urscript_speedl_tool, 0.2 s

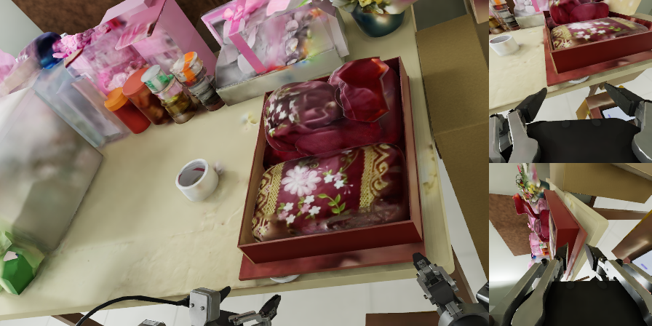R -69 644 351, -24 41 88, 13 91 -39, 34. L -352 653 389, 31 58 75, 92 0 -38, 100. Camera 705, -36 63 69, 87 50 0

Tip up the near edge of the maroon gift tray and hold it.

speedl(in_tool([-0.038, 0.025, 0.030, -0.03, -0.03, 0.29]), a=5) # right
rq_move(184) # right
speedl(in_tool([0.000, 0.000, 0.000, 0.00, 0.00, -0.02]), a=5) # left
rq_move(0) # left
